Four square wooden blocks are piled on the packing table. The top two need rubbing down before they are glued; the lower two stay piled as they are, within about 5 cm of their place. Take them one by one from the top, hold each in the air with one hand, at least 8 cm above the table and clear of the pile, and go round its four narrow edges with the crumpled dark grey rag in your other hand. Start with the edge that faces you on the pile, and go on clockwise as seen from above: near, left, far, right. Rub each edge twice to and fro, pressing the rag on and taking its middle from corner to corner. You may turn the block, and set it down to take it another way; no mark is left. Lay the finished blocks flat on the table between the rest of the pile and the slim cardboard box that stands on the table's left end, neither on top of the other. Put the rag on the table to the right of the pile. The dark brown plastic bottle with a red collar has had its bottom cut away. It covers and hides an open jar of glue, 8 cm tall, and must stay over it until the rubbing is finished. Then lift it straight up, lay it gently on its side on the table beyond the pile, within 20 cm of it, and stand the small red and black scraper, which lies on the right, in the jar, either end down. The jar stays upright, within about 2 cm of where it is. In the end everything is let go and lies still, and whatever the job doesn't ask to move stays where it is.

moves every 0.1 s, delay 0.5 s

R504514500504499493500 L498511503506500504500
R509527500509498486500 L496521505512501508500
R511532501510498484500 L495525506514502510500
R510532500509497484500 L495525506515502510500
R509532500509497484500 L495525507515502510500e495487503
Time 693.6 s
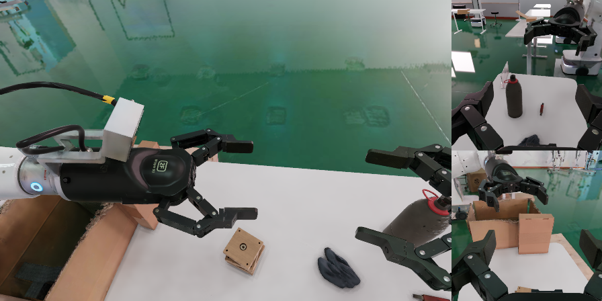C549 R527564284410508543543494590095e611566192 L504567290599510497496503400095e388567247

R509532501510496485500e504490501 L495525507514503510500e496486504
R509532500509495484500e505488502 L494524508513503510500
R512530502508496484500 L495523508513504510500
R510529502509495484500 L496524507514505510500
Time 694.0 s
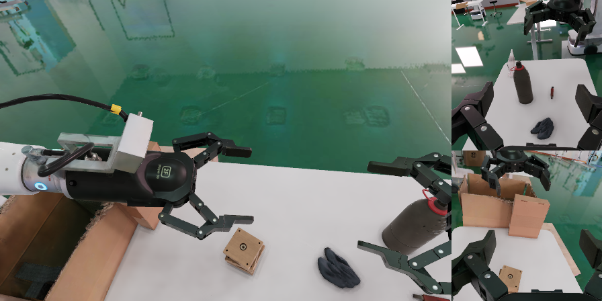C549 R531575284412520543538475589095e611565193 L502575292598522498493519402095e388565248

R508530500509494485500 L497524506514506510500
R507529499509492485500 L496524505513506511500e502489508
R507529500508492484500e503490506 L496523505512507510500e502488508
R507528501508492485500e503489505 L496522507512507510500
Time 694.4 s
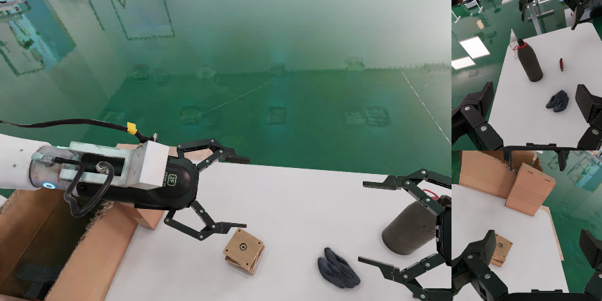C549 R534588285415534541524455586095e612562194 L500586295593536499485537408095e387561250

R509528501508492485500 L497522507512507510500
R509528502507492485500 L497522504512509510500
R506527502507491485500 L497523504512509510500
R506527502507490485500 L497522504511509510500e506490510
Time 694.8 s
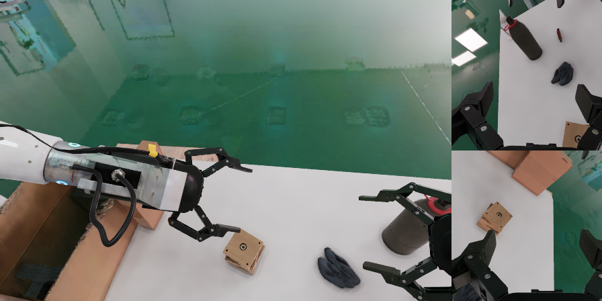C549 R538600285421547539503440580095e612561197 L498596297587550499470551419095e389559254

R506527502507489485500 L497522503511510510500e506488510
R506526501507488486500e499493510 L498520505511510510500
R506526501506488486500e500492510 L498521504510510510500
R506525502506489486500 L498521503510511510500
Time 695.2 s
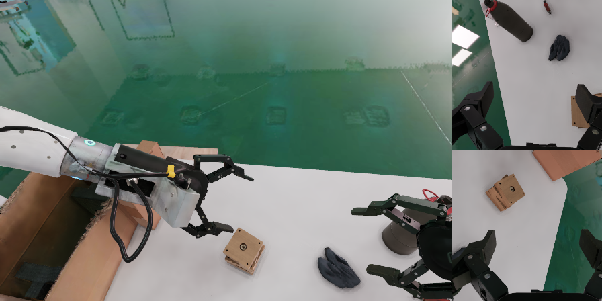C549 R541612285428559536480433571095e613558199 L497605300578562500454558433095e392556258

R504524502506488486500 L498521502509512510500
R505524502505487486500 L498520502509512509500e512490512
R505524503505487486500 L498521502509512509500e511488511
R504524502504486487500 L498520503508512510500
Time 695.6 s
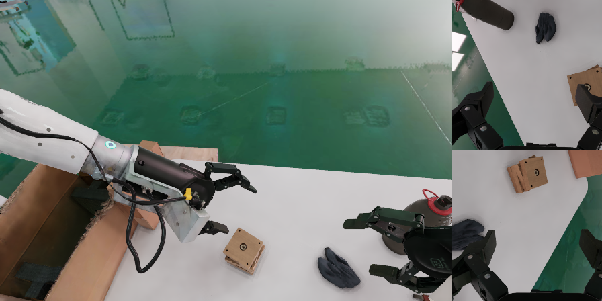C549 R544623286436571531455433559095e612558204 L495615302568573500437559450095e396553263

R504523502503486487500 L500519502508512510500
R504523502503486487500e493493519 L499519501508513510500
R504523502503485487500e493493518 L498519500507513510500
R504522503502485488500 L499519501506513509500e518489511
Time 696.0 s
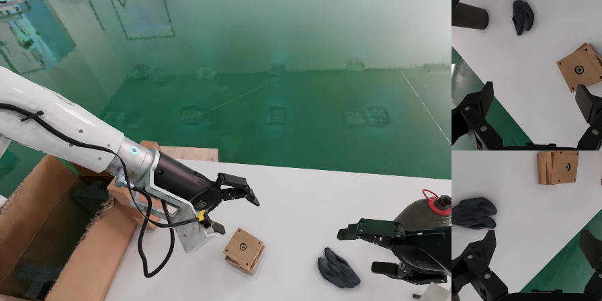C549 R547633287447580527432440543095e610557209 L494624302557582500422555470095e401551268

R503521504502485488500 L499519500506514509500e518488511
R504522502501485488500 L499518501506513509500
R504521502501485488500 L500518501506514510500
R504521503500485488500 L499518501505514510500
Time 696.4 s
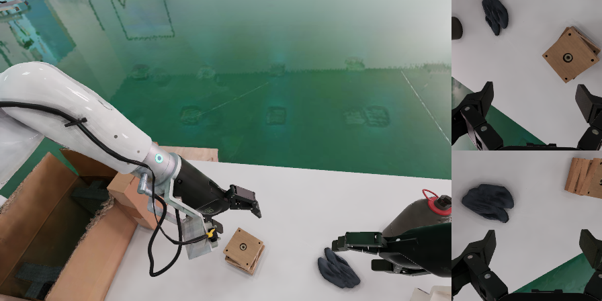C549 R549643287458588521415453525095e606556217 L493632303545589500411545491095e408548272

R503521503500484489500e482494523 L500518500505514509500
R502520503499484489500e481493523 L499518499504514510500e526491508
R503519503499485489500 L499518499504514510500e528489508
R500510503499491494500 L503508501503509505500
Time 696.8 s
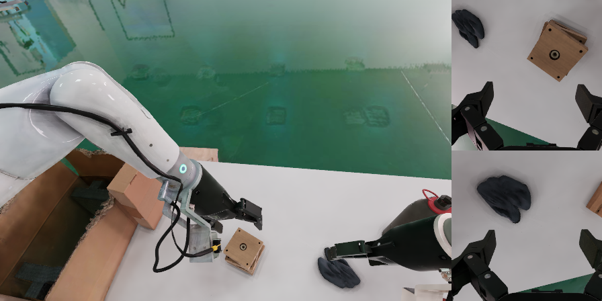C549 R550653288470594516405469503095e601556226 L492640303532595500406532513095e416545276

R501509502499492495500 L502508501502508504500
R503511502498490494500 L500510502502509506500
R500512501498490494500 L500511500502508506500
R501506502499495496500 L500506499501505504500e512493502
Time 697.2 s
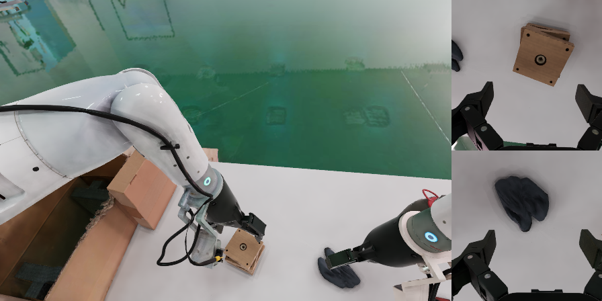C549 R552661289483598510403485481095e594555234 L491648303518598501407517534095e426544280

R501505501499495497500e492493508 L499506499500504503500e511492502
R503506501499494496500e491493509 L501505502501505503500
R500507502499494496500 L501506501501506504500
R499507502499494496500 L501506501501506504500
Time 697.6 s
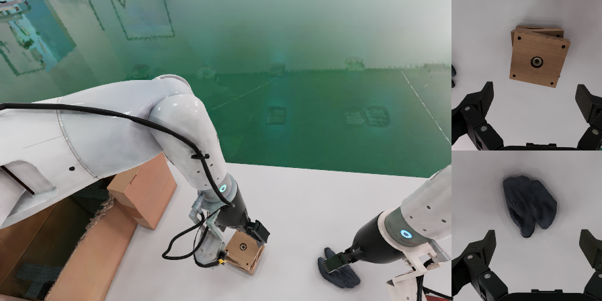C549 R552666290490599506406492468095e587555240 L492652303511599502411509546095e434543281

R501507502499493496500 L500506500501506504500
R501505501499495498500 L499505499501504503500
R500502499 L499502499
R500501499 Le500495500
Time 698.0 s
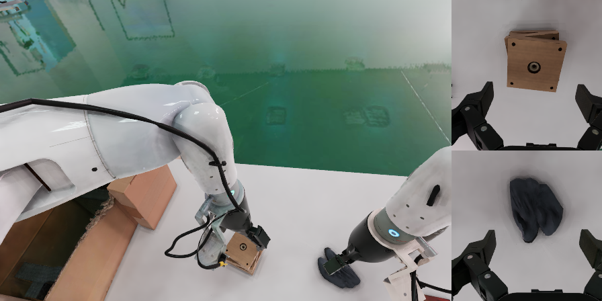C549 R553669290495600504408497460095e582554243 L491655303506600502415504552095e439542282

hold
hold
hold
hold
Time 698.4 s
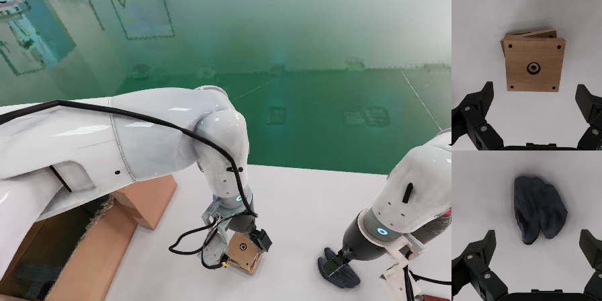C549 R553671291498600502411500454095e578554246 L492657303502600504418500557095e444542282

hold
hold
hold
hold
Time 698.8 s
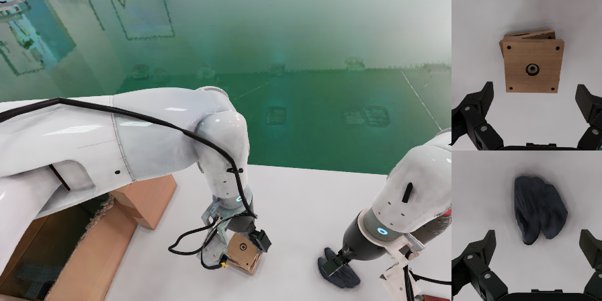C549 R553671291498600502411500454095e578554246 L491657303502600504418499558095e444541282

hold
R498513496499501499500 L499511497498499501500
R496525492498503499500 L497522493496498502500
R496528494 L497526493497499502500
R500525500 L500525496
R501517501 L500517499
R500509501 L499510499
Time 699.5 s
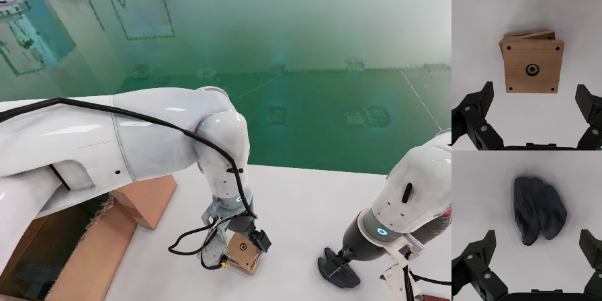C549 R553672291499600502411500454095e578555246 L491657303501600503418499557095e444542282

R500503502500500500460 L499504500500500500460
R500501501500500499460 L499502500500500500460
R500500501500500500460 L499501500500500500460
R499500500501499500460 L499502500500500500460
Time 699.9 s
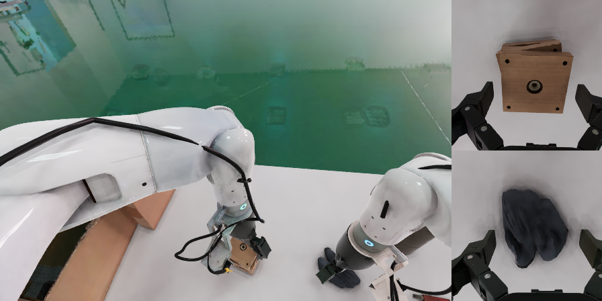C549 R552682288499600500410499456095e574560246 L491666302500600500417500556095e447547281

R500500500501500500460 L499502500500500500460
R501500500500500500460 L499501500500500500460
R497480501501502502490 L496486500499496499490
R492460501503504505490 L493471500499492499490
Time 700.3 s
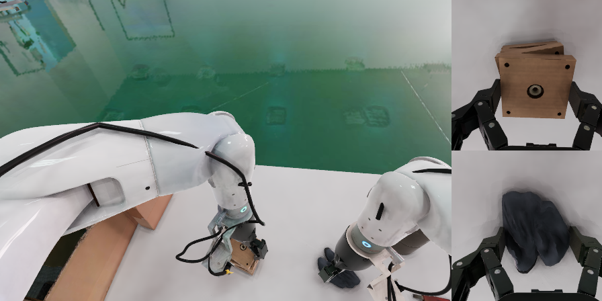C549 R552684289500600500410500456073e573561246 L491668301500600500417500556079e448548281

R489460504506506510490 L494472503499487499490
R489471503506508512490 L495483502499483498490
R489477503506509513490 L494489500499482498490
R484477505506509515490 L494489500498483498490
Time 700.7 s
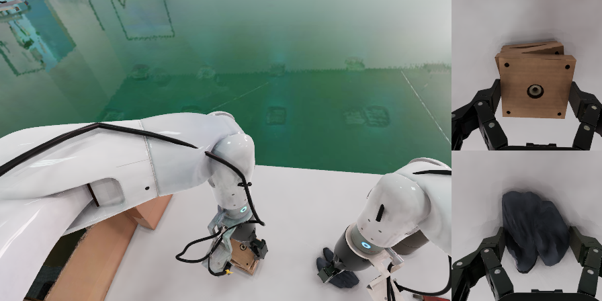C549 R551682288499600500410499456073e575561245 L490667301500600500417500555079e447547281

R484479504505510515490 L494490501498483498490
R482479505504510515490 L493490501498482499490
R478479504503509515490 L492490500498482499490e487489500
R477479505503509516490 L492490501498482498490e486488500
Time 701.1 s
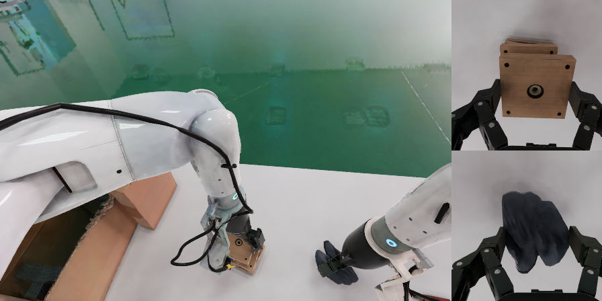C549 R546669289485599508407489464073e587556239 L488659301502600499407503537079e442543282

R475479505502509516490 L491490502498482498490
R475480505502509515490 L491491502498482498490
R471479505501509516490 L491491501498483499490
R471480504501509516490 L491491501497482499490
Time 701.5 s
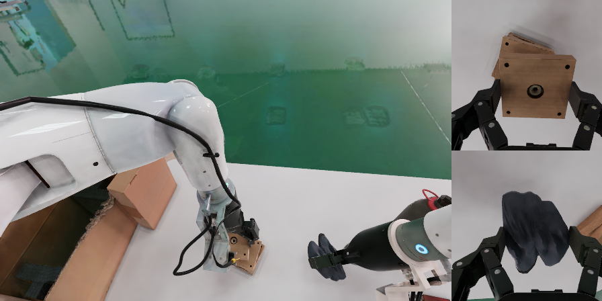C549 R539661291466593517407471476073e598558228 L485656301505600497401505511079e436541282

R470481506501508516490 L490491501497482498490
R468482505500508517490 L488492501497482499490
R467483507499508517490 L488492501497482499490
R468484507499507516490 L489492501497482499490
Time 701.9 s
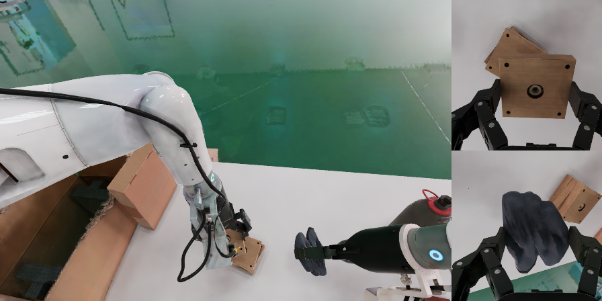C549 R529653293449583524414451487073e602561220 L481653301508600496402507483079e430538281

R480489504500504510490 L492495501498490499490
R478490504500504510490 L492495500498491499490
R470487507500506514490 L489494500497485499490e488492497
R476490504500503510490 L492495500498490499490e492491498
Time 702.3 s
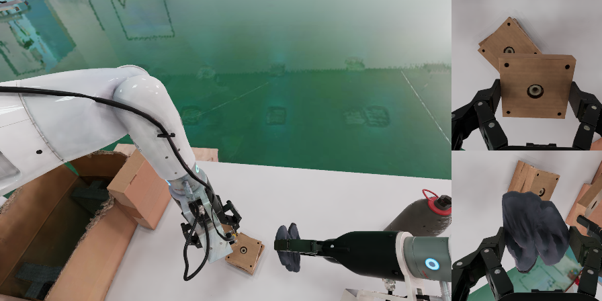C549 R516646295434569531427432497073e603567214 L477650302511599494410508457079e425537280

R477491505499503511490 L492495502498489499490
R471489509499505515490 L489495501497485499490
R477493503499503511490 L490496502498490500490
R481494505500502509490 L491496500498491500490
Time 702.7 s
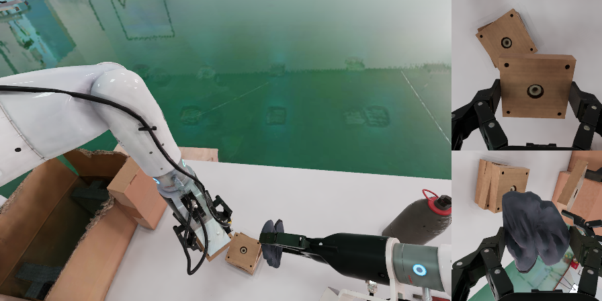C549 R506642297426557536440420503073e600574211 L473648301514599493420507440079e420536279

R479493508500503511490 L492496500497489500490
R475494504499502512490 L490496500497490500490
R485495503499501507490 L494497500498494500490
R489495504499501506490 L494497500499495500490
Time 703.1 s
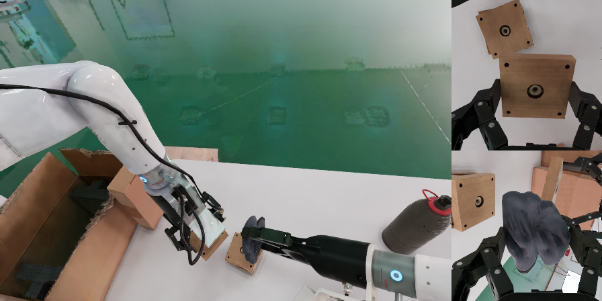C549 R496640298419544539454411507073e595582209 L469647302516598492432505427079e416534277

R489496504500501506490 L495497500499494499490
R488497503500501506490 L495498500499494499490
R489496503500500506490 L496498500499495500490
R491496503500500505490 L498498500499496500490e500494500
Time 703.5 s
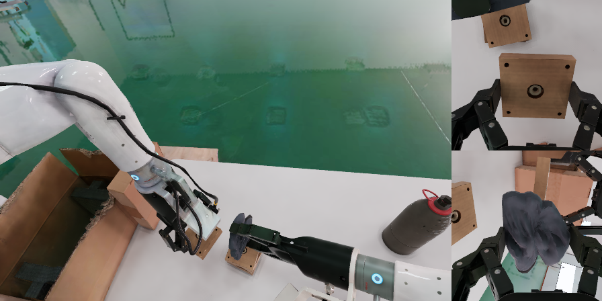C549 R489639301416534542466406508073e588589208 L466646302517598491442502418079e413533277

R491495503500500505490 L497498500499496500490
R491495503500501505490 L497497502499496499490
R492496502500501504490 L498497501499497499490
R495496501 L499498500
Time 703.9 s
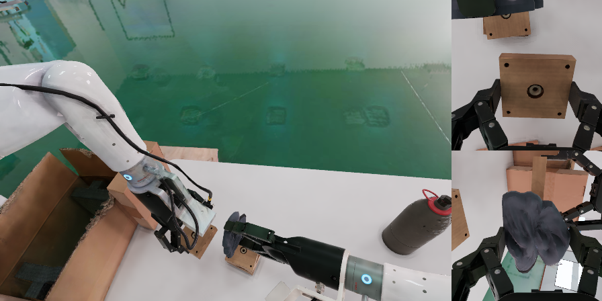C549 R485640302414528543473404509073e583592209 L463646302518598491449501414079e411533276

R498495501 L500498499
R499495501
R499495501 L501498499
R499495501 L501498499
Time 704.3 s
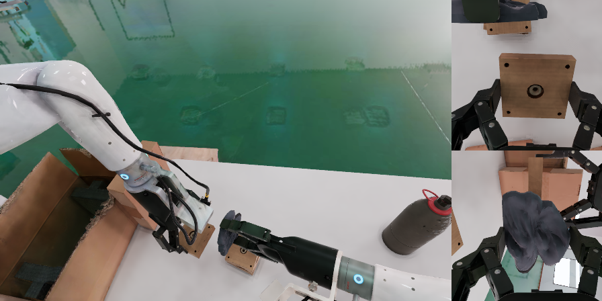C549 R482640304413523544479403510073e579594211 L462646302519598490454500411079e410532275

R499495501
R499496500
R499497500
R499498500
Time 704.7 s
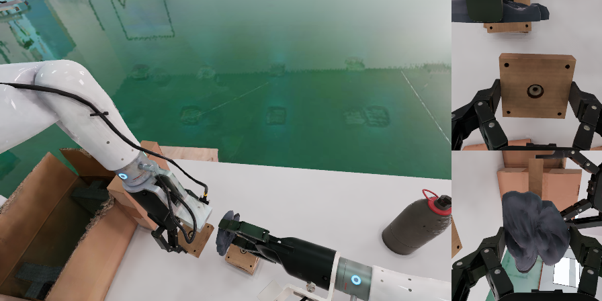C549 R482640304413522544480403510073e578594211 L461646302519598490455500411079e410532275

hold
hold
hold
R488504507
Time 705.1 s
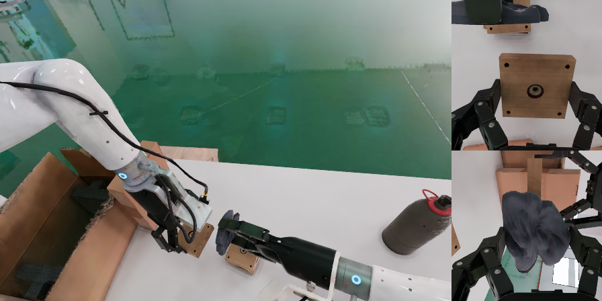C549 R481639304413522544481402510073e578594211 L462645302519598490455500411079e410532275

R475507513
R476505511
R485504505
R493503500
R494502495
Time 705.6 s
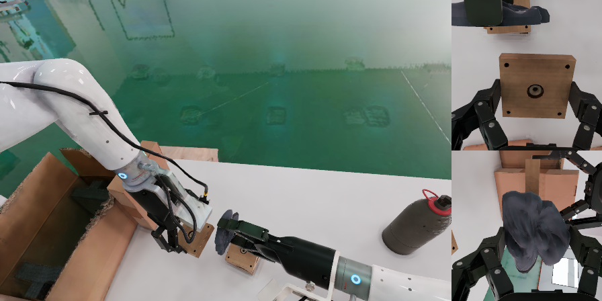C549 R481639304413522544481402510073e577595212 L462645302519598490455500411079e410532275

R490502483 L502500499
R485502472 L503500499
R480503464 L503500500
R481503463e510505474 L504500501
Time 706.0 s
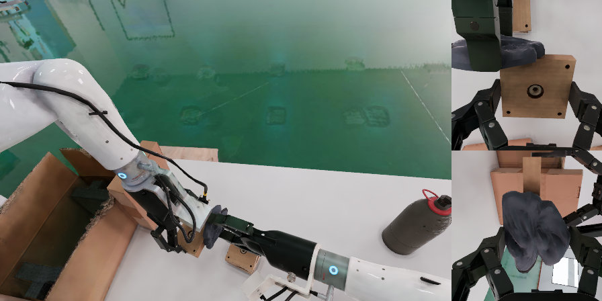C549 R474640308413521545481402510073e572596215 L461645302519598490455500411079e410532275

R483502468e509502481 L504499501
R483502470 L503499501
R482501468 L503500501
R493502489 L502500501e502494501
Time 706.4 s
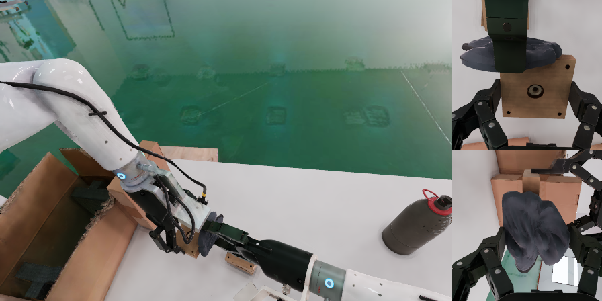C549 R470640302413521545481402510073e573598208 L460645302518598490455499411079e410532275

R506502514 L502499501e502494501
R507499518 L502498501
R509499522 L499501495
R511498528 L498501494
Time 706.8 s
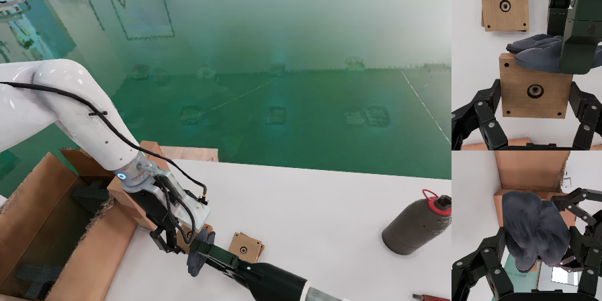C549 R465640292414522546481402509073e576599200 L461645302519598490455499411079e410532275

R516497537 L499501493
R508496522 L499501493
R508496523 L498501493
R511497529 L498502493
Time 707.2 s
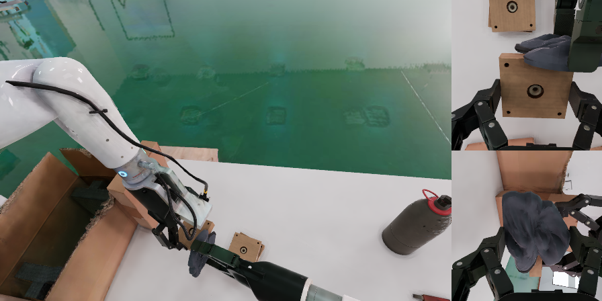C549 R466641294413522544480402510073e576598203 L462645304520598492455501411079e410530275

R509496524 L498502492
R493495495 L498502492
R483496475 L498502493
R485497477 L498501495
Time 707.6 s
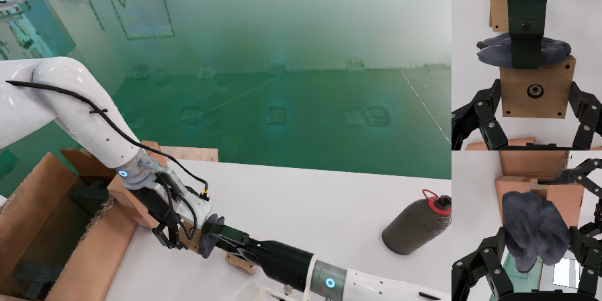C549 R472642304413522544480403510073e574596212 L462645304520598492455501411079e410530275

R483500474 L500501498
R481501467e509505478
R477502459e509505475
R484502473
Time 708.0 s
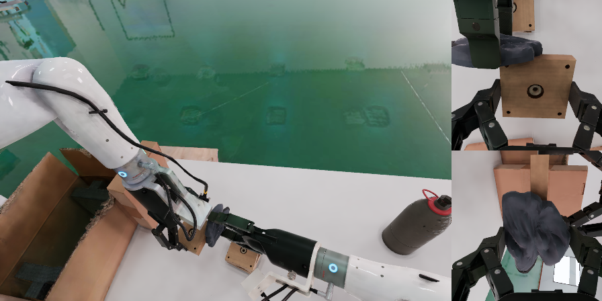C549 R474641308414522545480403510073e573595216 L462645303519598491455501411079e410530275

R484501474
R481501467
R483501471
R498501499
